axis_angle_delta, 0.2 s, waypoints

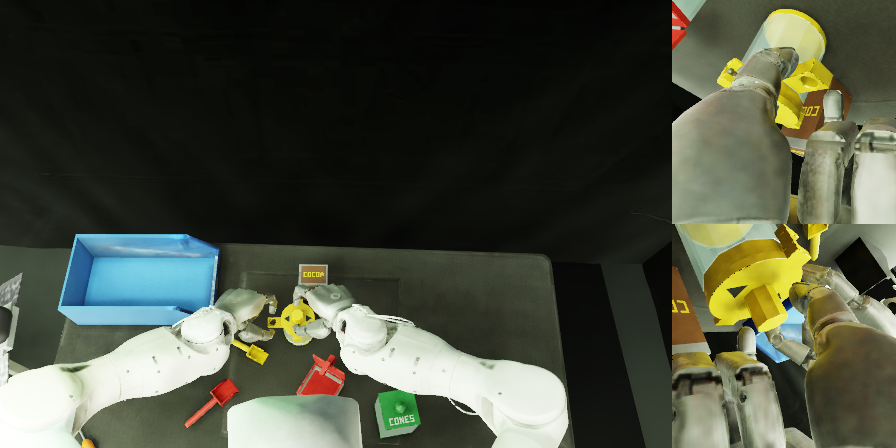R 475 34 112, 1 50 -87, -100 2 0, 43, tips -55 -69 198, -54 -122 197, -28 -80 96, -7 -84 89, 10 -90 78. L 474 103 73, 1 -37 -93, 100 3 0, 37, tips -46 71 196, -44 116 196, -26 77 97, -6 78 93, 13 85 83. Camera 68 -38 1311, 47 0 -88, 1 -100 1

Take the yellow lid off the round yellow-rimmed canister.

right position: 0.0 0.4 -0.6; rotation: 0.06 -0.03 1.00 0.5; gripper: 0.9; thumb: 0.5 -1.1 -0.4; index: 0.6 1.2 -0.3
left position: 0.0 -0.2 -0.5; rotation: -0.11 -0.10 -0.99 0.1; gripper: 0.8; thumb: 0.4 0.9 -0.3; index: 0.3 -0.8 -0.3
